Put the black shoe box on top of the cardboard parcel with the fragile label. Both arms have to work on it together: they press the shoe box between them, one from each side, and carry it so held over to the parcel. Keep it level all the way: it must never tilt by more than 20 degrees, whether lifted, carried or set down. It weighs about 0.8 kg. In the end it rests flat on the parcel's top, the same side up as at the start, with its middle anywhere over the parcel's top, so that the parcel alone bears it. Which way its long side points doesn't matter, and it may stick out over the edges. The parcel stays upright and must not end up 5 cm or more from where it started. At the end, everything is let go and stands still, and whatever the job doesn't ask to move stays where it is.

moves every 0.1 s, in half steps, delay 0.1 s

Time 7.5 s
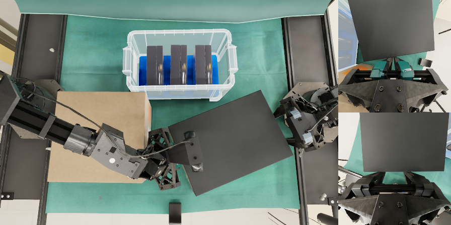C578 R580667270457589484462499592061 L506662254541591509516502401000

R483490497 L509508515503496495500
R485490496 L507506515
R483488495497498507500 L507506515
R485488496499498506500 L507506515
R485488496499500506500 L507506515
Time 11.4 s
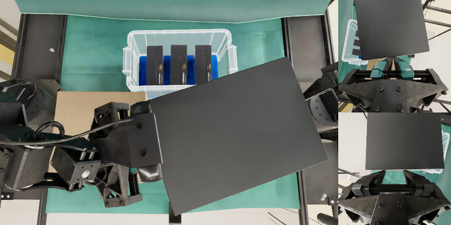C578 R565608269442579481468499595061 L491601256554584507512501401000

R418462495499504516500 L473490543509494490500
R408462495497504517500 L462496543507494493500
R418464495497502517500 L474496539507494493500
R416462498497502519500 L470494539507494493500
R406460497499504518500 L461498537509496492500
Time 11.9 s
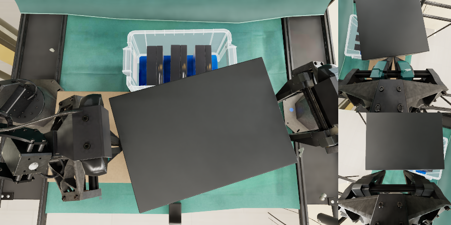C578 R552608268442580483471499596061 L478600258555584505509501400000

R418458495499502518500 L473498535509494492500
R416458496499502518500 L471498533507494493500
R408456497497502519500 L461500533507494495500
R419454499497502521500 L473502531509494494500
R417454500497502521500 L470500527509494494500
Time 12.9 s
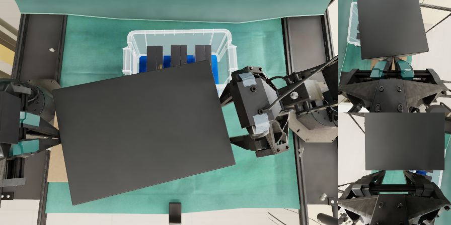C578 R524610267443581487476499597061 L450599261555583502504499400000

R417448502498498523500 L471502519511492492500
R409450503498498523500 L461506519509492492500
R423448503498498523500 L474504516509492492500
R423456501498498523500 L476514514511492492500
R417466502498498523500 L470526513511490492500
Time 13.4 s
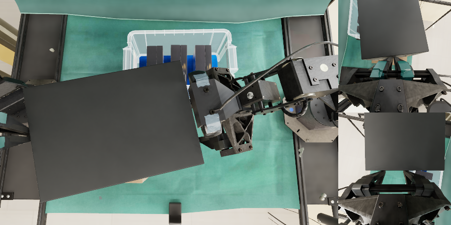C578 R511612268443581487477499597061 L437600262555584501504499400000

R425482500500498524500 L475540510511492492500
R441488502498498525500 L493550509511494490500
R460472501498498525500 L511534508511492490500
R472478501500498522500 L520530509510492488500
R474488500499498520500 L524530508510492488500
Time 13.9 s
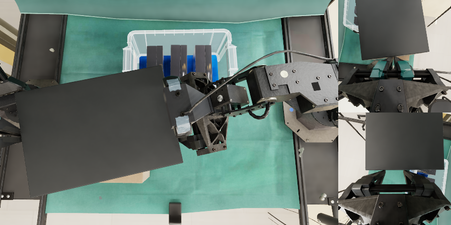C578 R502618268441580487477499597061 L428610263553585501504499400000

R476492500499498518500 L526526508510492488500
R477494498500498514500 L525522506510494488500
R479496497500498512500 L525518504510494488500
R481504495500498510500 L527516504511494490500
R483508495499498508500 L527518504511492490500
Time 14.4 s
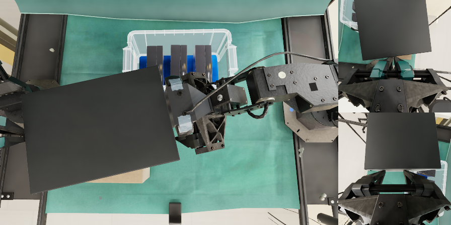C578 R501619269438577487477498597061 L426615264552585501504499400000

R483512495501498504500 L521518503511494492500
R500500500500500500500 L500500500500500500500
R500500500 L500500500
R496488501 L511496502
R496476501 L512498500
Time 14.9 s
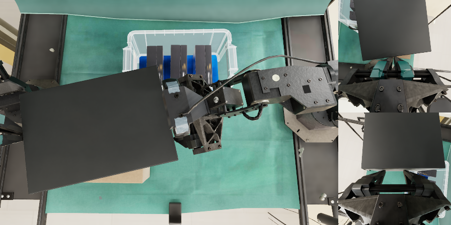C578 R500622269439578487477498597061 L425615264552585498503496400000

R496468499499500508500 L512500498
R496468499497500509500 L512500498
R496468499498500511500 L512500498
R496468499500500510500 L510500498
R513466504500500510500 L499498494504498497540
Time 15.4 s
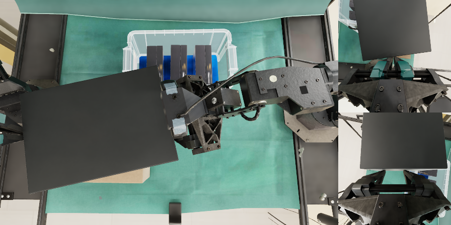C578 R500623269440579488477498597061 L426615264551586498503496400000

R532464509500498510500 L487494492504498497540
R559448515497498509500 L469476487506498497540
R579436521 L454458481506502499530
R575416522 L456436479506504501516
R564402522 L463420482506502501506
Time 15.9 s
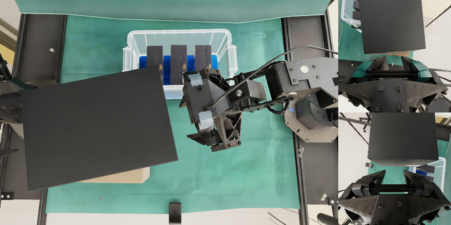C578 R509616270438578486476498597061 L421608263553585498504496400056

R545406515 L473424486
R531406513 L482434487
R518436509 L488462488
R510460509 L492486489
R505474507 L494500489506504501500
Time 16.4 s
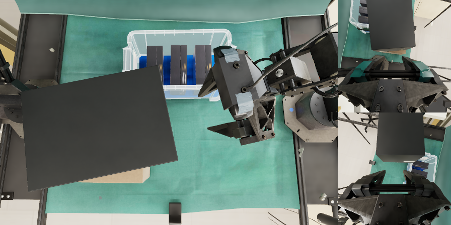C578 R517603272439578486476498597061 L417594263553585499505495400059

R505478507 L496504488506504501500
R505478507 L496506488506504501500
R505478507 L494504491
R503482506 L497504494
R502488502 L497502496
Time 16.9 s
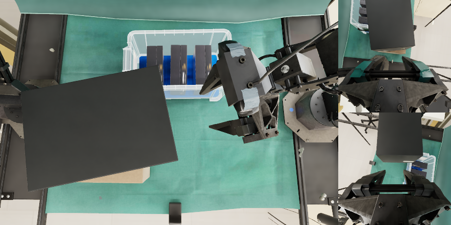C578 R517601273438577486476498597061 L416594261553585500504498400059

R500496500
hold
hold
hold
hold
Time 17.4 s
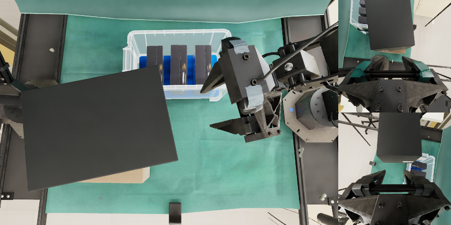C578 R517600273437577486477498597061 L416595261552585500504498400059

hold
hold
hold
hold
hold
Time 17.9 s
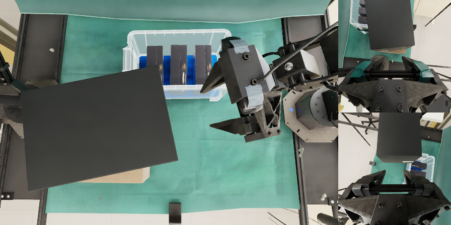C578 R517600273437577486477498597061 L416595261552585500503498400059

hold
hold
hold
hold
hold
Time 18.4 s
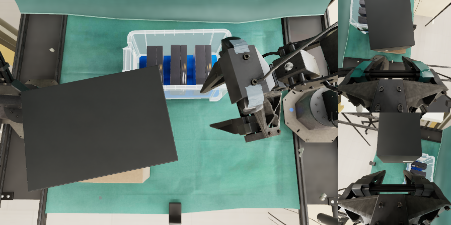C578 R517600273437577486476498597061 L416595261552585500503498400059

done
